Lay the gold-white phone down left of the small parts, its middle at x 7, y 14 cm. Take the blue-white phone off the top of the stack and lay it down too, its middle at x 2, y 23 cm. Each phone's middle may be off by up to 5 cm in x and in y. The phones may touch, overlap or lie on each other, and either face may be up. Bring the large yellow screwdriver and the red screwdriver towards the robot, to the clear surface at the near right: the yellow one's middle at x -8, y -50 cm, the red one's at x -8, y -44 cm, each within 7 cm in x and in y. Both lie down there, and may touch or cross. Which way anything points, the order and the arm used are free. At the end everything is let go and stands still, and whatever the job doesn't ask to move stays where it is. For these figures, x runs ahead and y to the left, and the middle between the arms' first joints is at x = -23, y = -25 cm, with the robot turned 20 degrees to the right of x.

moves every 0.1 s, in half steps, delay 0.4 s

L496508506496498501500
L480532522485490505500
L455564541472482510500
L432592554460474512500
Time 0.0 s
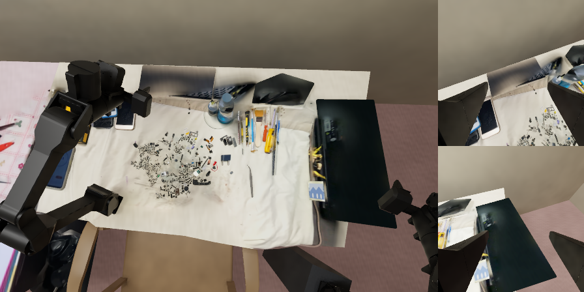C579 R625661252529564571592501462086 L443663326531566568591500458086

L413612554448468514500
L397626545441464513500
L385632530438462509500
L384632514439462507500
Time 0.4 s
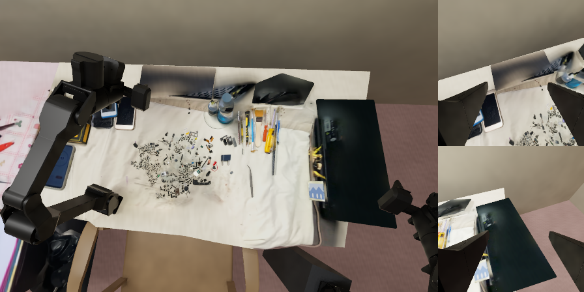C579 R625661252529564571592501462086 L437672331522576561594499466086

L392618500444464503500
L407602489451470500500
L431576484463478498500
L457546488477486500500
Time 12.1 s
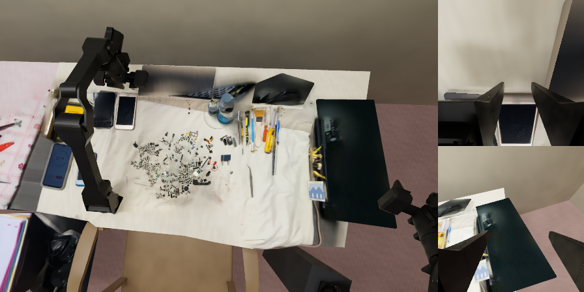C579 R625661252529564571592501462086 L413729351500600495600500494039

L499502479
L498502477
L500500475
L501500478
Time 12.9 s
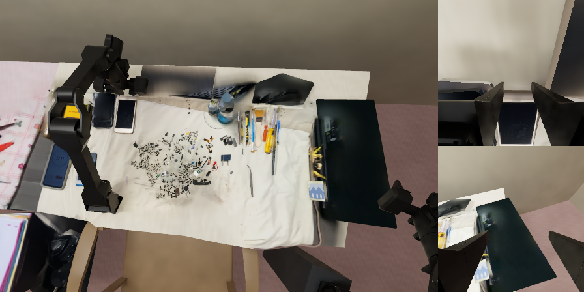C579 R625661252529564571592501462086 L413730345500600495600500494039

L508500474500510500500
L508502480500510500500
L506502481500510500500
L506500476500510500500
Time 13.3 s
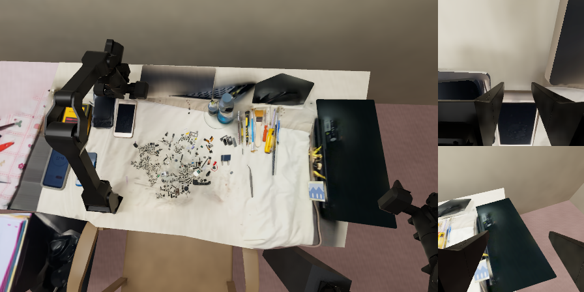C579 R625661252529564571592501462086 L414730340500600496600500492039

L506502481498508501500
L506502481500510500500
L506502475500512500500
L505502479500508500500
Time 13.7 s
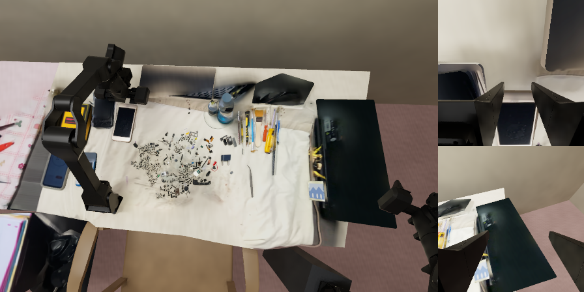C579 R625661252529564571592501462086 L415730335500600496599500484039

L503500480500508500500
L500500475500510500500
L501502478500508500500
L499500479
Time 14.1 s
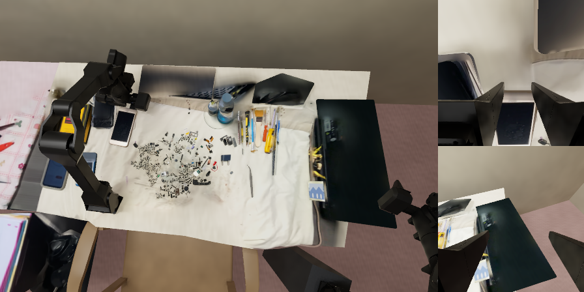C579 R625661252529564571592501462086 L416730332500600496598499478039

L498500475500504500500
L496500478
L495502479
L494500477
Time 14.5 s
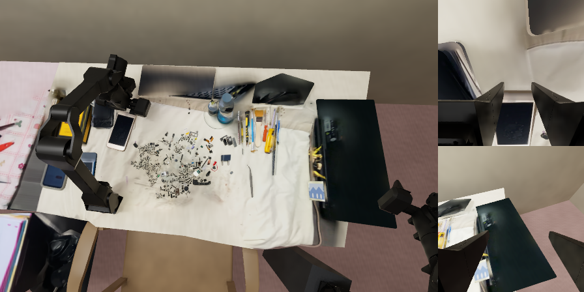C579 R625661252529564571592501462086 L417730328500600496596499473039

L495502480
L495502480
L491500476
L495502479
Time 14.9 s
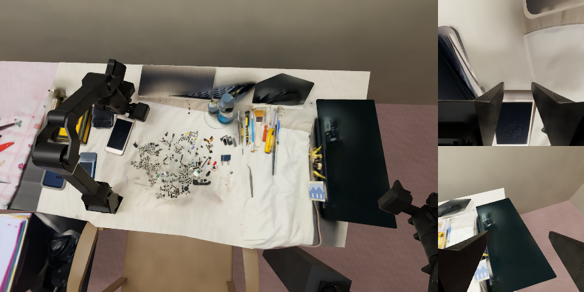C579 R625661252529564571592501462086 L416729323500600496596499472039

L495500480
L494500477
L493500479
L493502479
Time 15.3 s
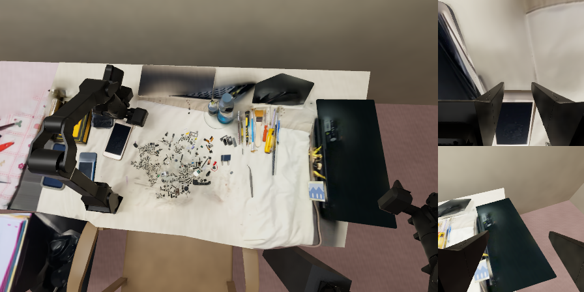C579 R625661252529564571592501462086 L414729319500600496596499472039

L494502477
L495502480
L495500479
L493500475
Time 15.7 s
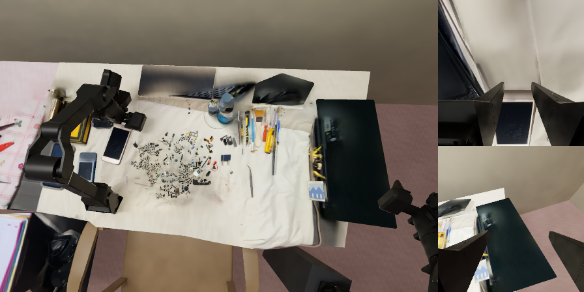C579 R625661252529564571592501462086 L413729315500600496596499472039

L495502479
L495500480
L494500477
L495502480
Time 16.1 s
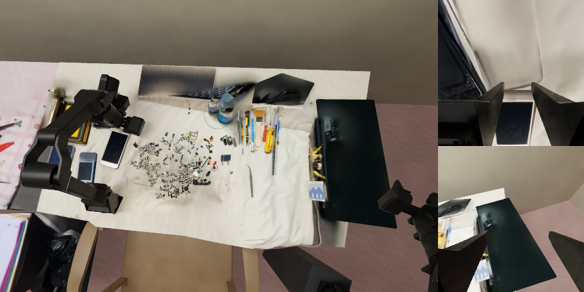C579 R625661252529564571592501462086 L412729310500600496596499472039

L495502479
L491500476
L493500479
L499488496
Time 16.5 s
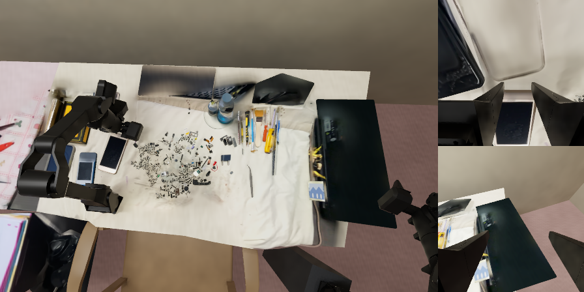C579 R625661252529564571592501462086 L411729306500600496596499472039

L501476508
L502436516500500500540
L501404515500500500540
L500392513500500500533
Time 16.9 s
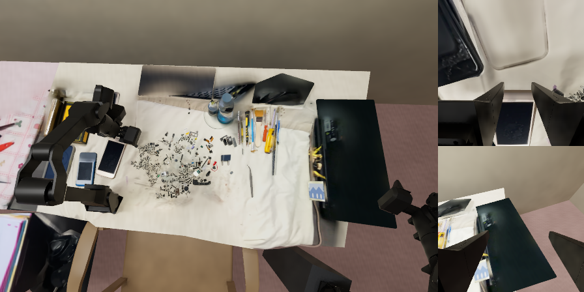C579 R625661252529564571592501462086 L410729303500600497596499472039

L501400508500500500512
L500442506
L501480502
hold
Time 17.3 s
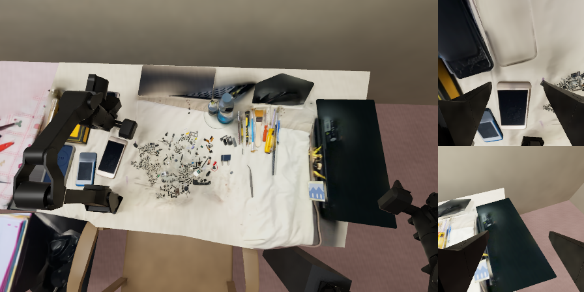C579 R625661252529564571592501462086 L410715306500600496596499472079

hold
hold
R496502506
R485510524496498506500
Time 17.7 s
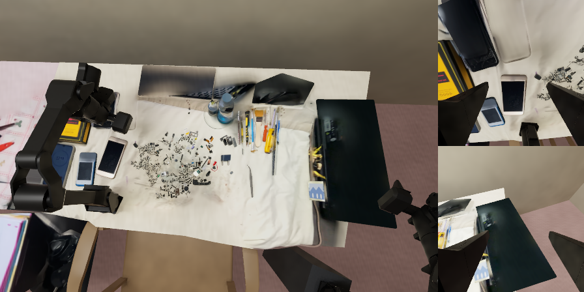C579 R625661252529564571592501462086 L410705307500600497596499472085

R470520547491496510500
R451530571488494513500
R431544586484492514500
R409558596480490516500
R386572598477490512500
R366584594476490511500
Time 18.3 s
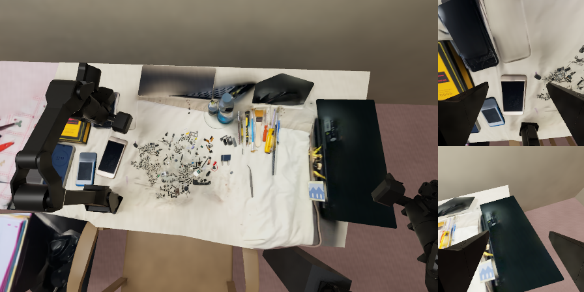C579 R621664259524568569593503465086 L410705307500600497596499472085

R352594585475492507500
R342604569476492504500
R339608549478492499500
R347604529480492498500
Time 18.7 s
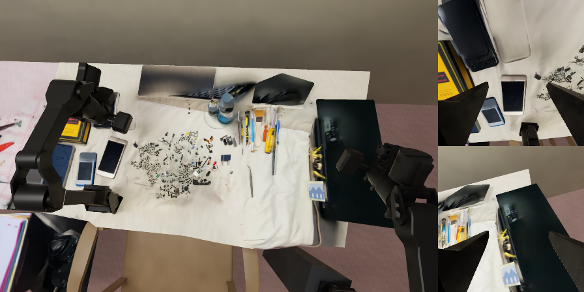C579 R601677278513579559595507470086 L410705307500600497596499472085

R362598513483494495500
R384584501487496494500
R413564495492496494500
R449538495
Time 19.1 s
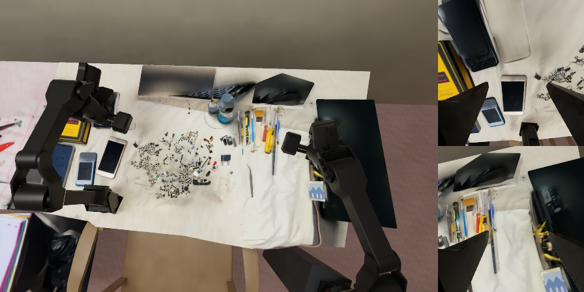C579 R569699290508588546597504475086 L410705307500600497596499472085

R482514498
hold
hold
hold
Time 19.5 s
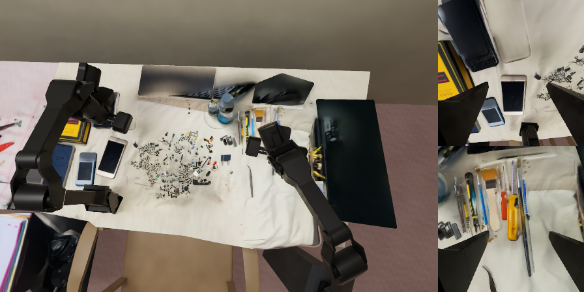C579 R547715290510592538598499478086 L410705307500600497596499472085

hold
R501508502498500501460
R502514506498500501460
R505518507498502501462
R503518508500500500484
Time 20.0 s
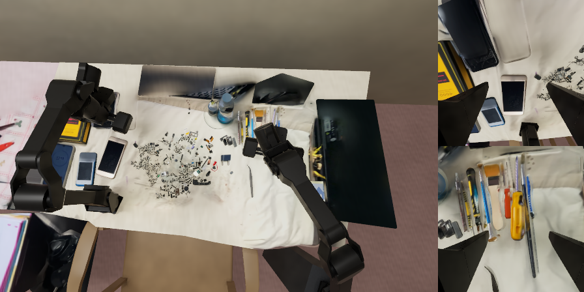C579 R547716290510592539598499479086 L410705307500600497596499472085

R501520508500500500506
R501520508
R503524509
R504526511
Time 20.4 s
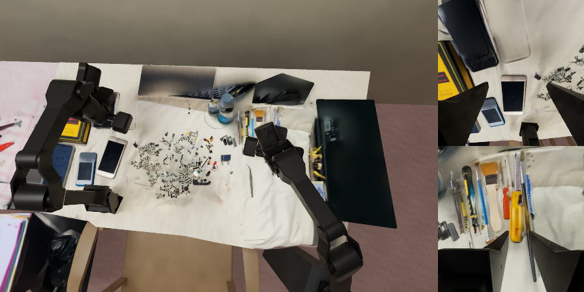C579 R548718291510592538598499478032 L410705307500600497596499472085

R503522509
R502516506
R501512504
R499506504
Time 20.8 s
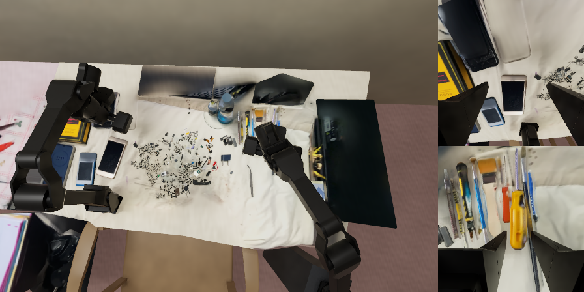C579 R548722292510592538597499478034 L410705307500600497596499472085

R499506503
hold
hold
R502500499500500500472
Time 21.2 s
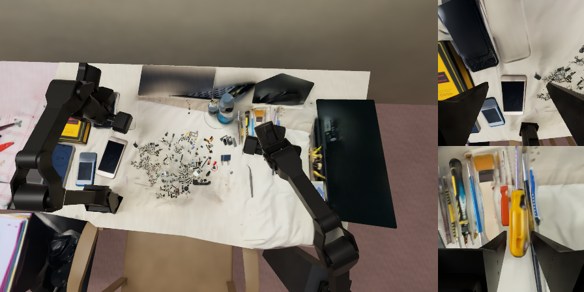C579 R548726294510592538597499478034 L410705307500600497596499472085

R502500499500500500472
R500500500500500500487
R500500500500500500494
R500500500500500500494
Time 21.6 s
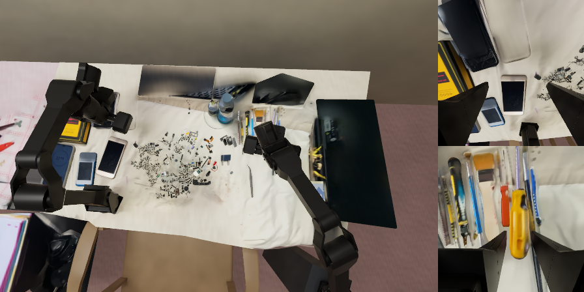C579 R548726294510592538597499478027 L410705307500600497596499472085

R500500500500500500494
R498488501
R500476500
R500452500
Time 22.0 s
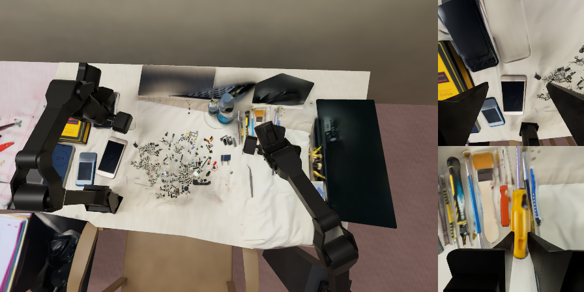C579 R548726294510592538597499478013 L410705307500600497596499472085

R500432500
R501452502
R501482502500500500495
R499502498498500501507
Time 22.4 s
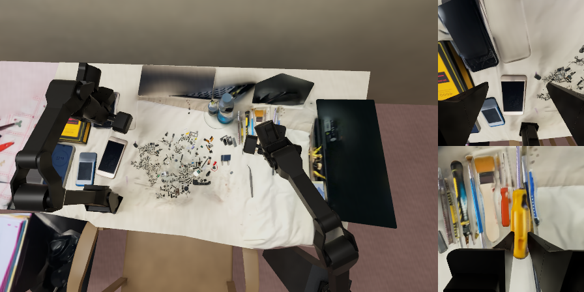C579 R548723294510592537597498478013 L410705307500600497596499472085

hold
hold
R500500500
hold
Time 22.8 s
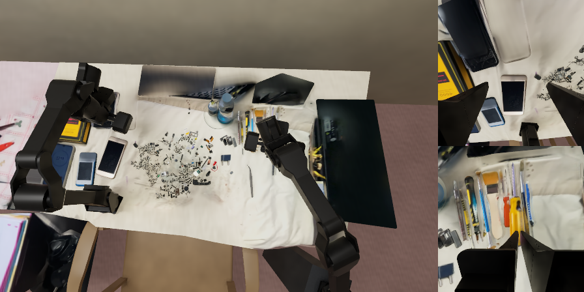C579 R548716294510592537597499478003 L410705307500600497596499472085

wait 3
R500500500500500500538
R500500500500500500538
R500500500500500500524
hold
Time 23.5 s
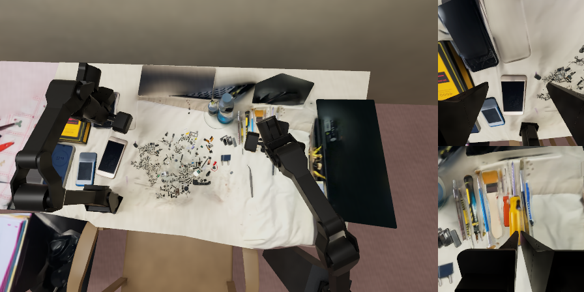C579 R548716294510592537597499478003 L410705307500600497596499472085

hold
hold
hold
hold
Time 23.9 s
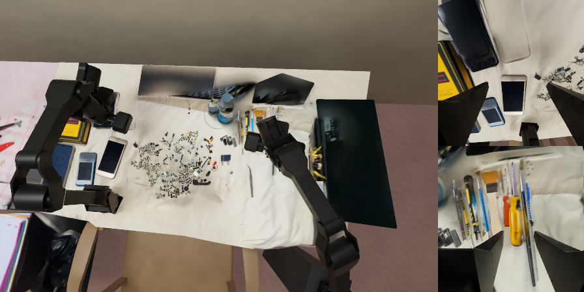C579 R548716294510592537597499478043 L410705307500600497596499472085

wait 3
R498510494500496500491
R498520488502492499491
R497526484502490499500
R497516491500492500500
R499514503
R501518508
R502526512
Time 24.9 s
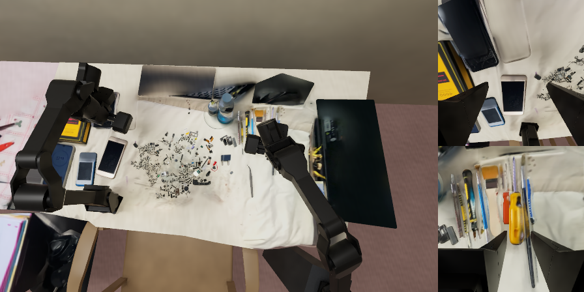C579 R548718293509592538598499481034 L410705307500600497596499472085

R502528512
R500516506
R499508504
R501508504
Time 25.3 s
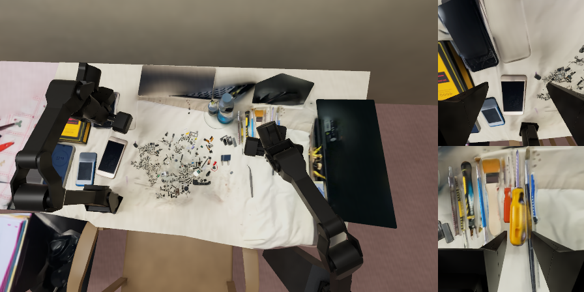C579 R548722293507592538599499483033 L410705307500600497596499472085

R499506504
R501506502
hold
hold
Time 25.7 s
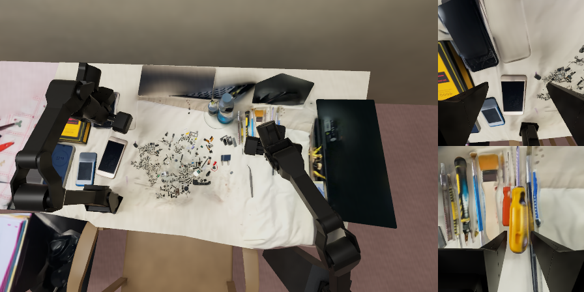C579 R548725294507592538599499483033 L410705307500600497596499472085

R500500500500500500473
R500500500500500500473
R500500500500500500487
R500500500500500500494
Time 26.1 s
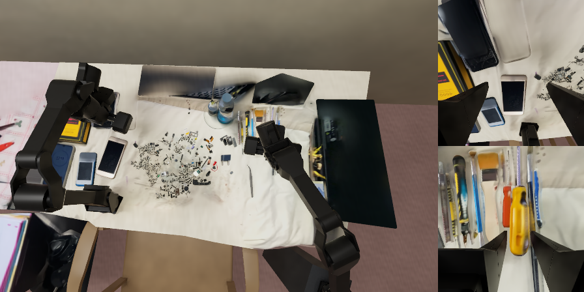C579 R548726294507592538599499483033 L410705307500600497596499472085

R501500502500500500494
R500500500500500500494
R501488502
R502478499
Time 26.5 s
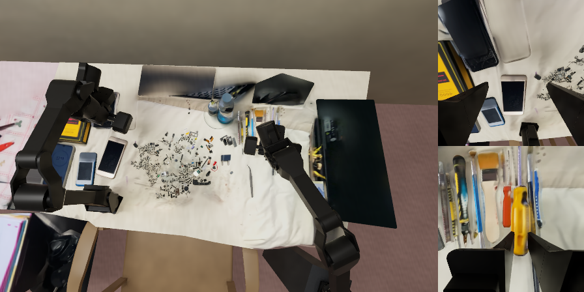C579 R548726294507592538599499484013 L410705307500600497596499472085

R498450501
R499430503
R498450501
R500482500
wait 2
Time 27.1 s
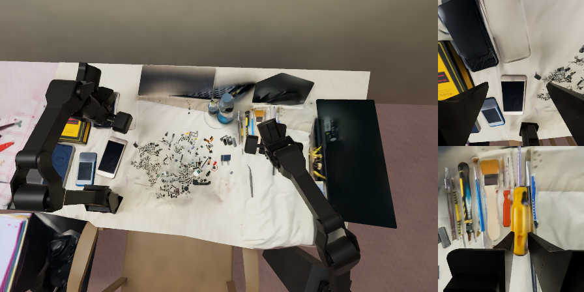C579 R548720295507592537599499484013 L410705307500600497596499472085

hold
hold
R499498498
R497494491
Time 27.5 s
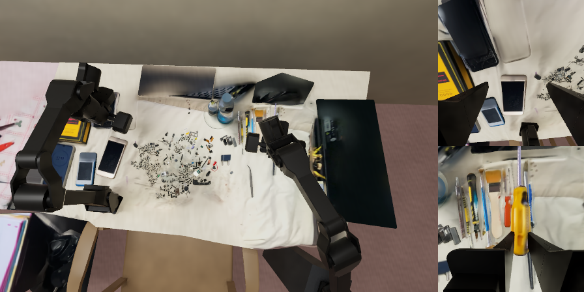C579 R548716295507592538599499484013 L410705307500600497596499472085

R496492478
R497492463499498498490
R497490450
R498488441500496500490
R499490430
R504494422500496500490
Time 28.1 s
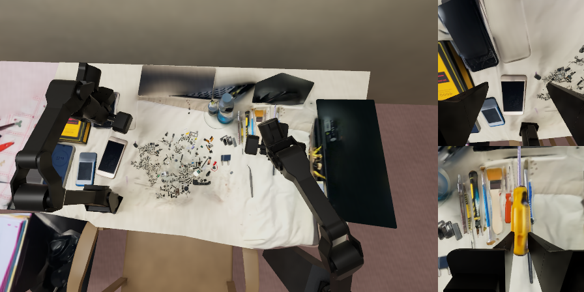C579 R548715292507592538599499484013 L410705307500600497596499472085

R508496414500496500490
R512500409502494499490
R516508403
R521514399500496500490
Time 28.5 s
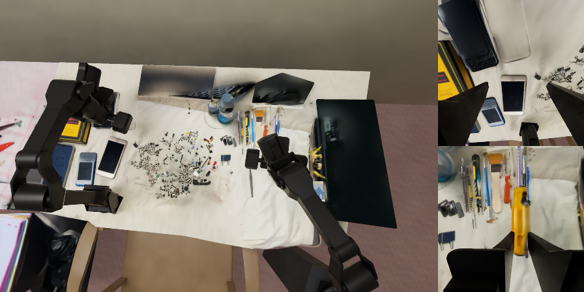C579 R547712279506592538599499487013 L410705307500600497596499472085

R526520400500494500490
R529526403
R531530408500496500490
R533534414500496500490
